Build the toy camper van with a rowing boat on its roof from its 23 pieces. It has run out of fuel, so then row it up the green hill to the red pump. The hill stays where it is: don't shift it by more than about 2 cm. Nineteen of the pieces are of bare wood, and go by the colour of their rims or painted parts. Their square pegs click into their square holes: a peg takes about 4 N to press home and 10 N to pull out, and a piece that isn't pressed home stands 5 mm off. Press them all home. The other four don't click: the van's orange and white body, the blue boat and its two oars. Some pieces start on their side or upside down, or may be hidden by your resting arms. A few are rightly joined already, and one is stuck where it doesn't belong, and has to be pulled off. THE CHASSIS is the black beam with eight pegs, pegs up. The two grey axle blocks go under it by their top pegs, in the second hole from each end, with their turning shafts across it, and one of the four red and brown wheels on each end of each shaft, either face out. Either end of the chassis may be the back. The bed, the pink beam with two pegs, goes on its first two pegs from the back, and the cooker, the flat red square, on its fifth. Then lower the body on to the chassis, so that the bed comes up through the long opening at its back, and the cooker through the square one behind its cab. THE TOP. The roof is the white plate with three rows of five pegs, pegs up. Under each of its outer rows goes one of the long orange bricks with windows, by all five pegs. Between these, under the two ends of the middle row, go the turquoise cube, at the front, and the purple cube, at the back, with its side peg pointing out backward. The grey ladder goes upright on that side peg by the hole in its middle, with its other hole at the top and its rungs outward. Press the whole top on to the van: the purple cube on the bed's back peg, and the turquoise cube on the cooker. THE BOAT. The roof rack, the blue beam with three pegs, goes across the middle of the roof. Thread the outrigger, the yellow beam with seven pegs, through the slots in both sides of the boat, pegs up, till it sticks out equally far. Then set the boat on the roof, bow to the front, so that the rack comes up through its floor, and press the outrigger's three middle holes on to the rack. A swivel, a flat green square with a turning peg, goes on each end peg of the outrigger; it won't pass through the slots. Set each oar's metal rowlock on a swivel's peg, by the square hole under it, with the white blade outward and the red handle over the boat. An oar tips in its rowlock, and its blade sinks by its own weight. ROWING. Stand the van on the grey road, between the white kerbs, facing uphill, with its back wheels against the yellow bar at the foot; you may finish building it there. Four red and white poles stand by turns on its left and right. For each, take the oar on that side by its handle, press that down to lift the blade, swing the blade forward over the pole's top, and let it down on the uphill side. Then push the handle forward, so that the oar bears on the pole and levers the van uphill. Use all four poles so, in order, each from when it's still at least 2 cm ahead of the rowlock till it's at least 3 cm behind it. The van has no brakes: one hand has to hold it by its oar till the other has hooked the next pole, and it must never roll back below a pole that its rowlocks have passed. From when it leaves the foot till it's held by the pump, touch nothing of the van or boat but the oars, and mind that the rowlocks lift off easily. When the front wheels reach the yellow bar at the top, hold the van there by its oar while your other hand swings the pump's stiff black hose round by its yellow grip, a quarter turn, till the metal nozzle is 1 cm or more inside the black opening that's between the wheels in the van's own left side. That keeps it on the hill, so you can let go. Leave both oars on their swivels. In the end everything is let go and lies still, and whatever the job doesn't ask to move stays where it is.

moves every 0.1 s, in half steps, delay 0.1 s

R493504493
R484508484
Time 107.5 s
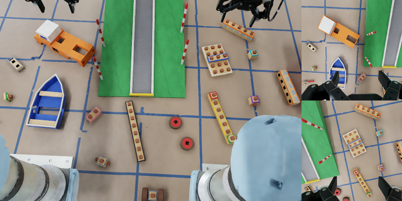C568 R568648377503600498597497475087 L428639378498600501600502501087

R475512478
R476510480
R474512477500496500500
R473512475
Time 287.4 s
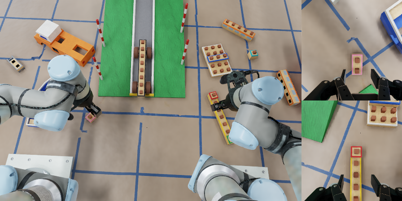C568 R570711330493597524596500528061 L441711324500600500423500564059

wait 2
L500512500
L500522500
L500526500
L500530500
L500530500
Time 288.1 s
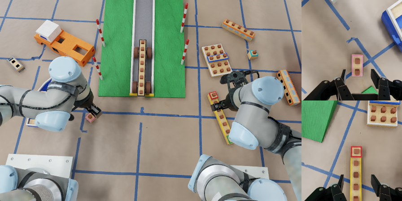C568 R570711330493597524596500528061 L441713324500600500423500564059

L500530500
L500528500
L500528500500502500500
L500524500
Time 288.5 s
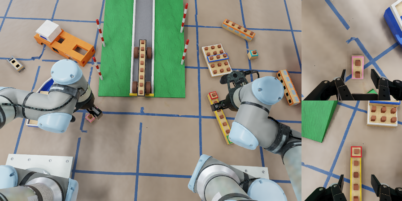C568 R570711330493597524596500528061 L441717324500600500423500564059

L500522500
L500520500
L500518500
L500516500
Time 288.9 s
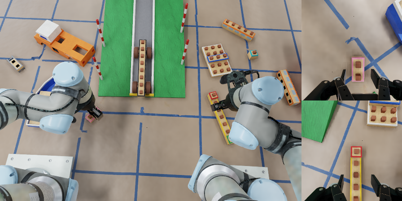C568 R570711330493597524596500528061 L441719324500600500424500565059

L500514500
L500514500
L500512500
L500512500
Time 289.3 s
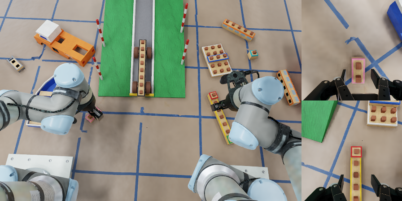C568 R570711330493597524596500528061 L441721324500600500424500565059

L500510500
L500508500
L500508500
L500508500
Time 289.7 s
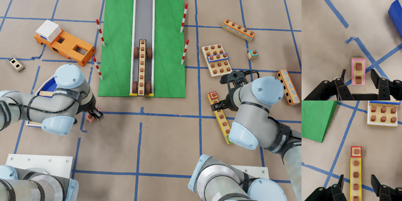C568 R570711330493597524596500528061 L441723324500600500424500565059

L500508500
L500508500
L499508498
L500508500
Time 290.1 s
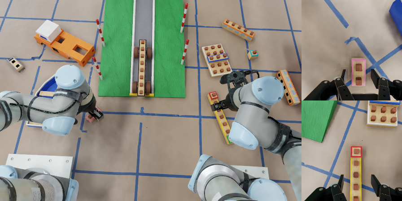C568 R570711330493597524596500528061 L441724324500600500424500565059

L500508500
L500508500
L500506500
L500504500502500499460
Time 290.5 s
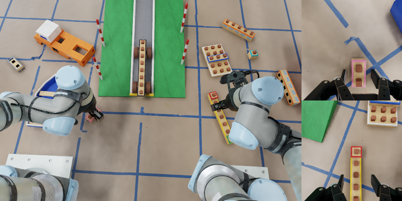C568 R570711330493597524596500528061 L441724324500600500424500565059

L500502500502500499460
L500502500500500500460
hold
L500500500500500500460
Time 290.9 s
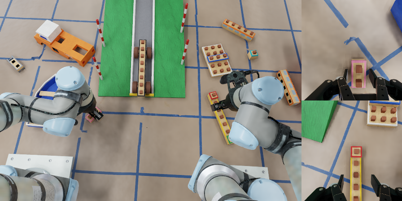C568 R570711330493597524596500528061 L441725324500600500424500565043

L500500500500500500464
L501494497500500500468
L500494500500500500468
L500494500500500500468
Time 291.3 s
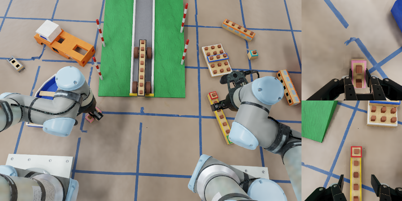C568 R570711330493597524596500528061 L441725324500600500424500565031

L500496500
hold
hold
hold
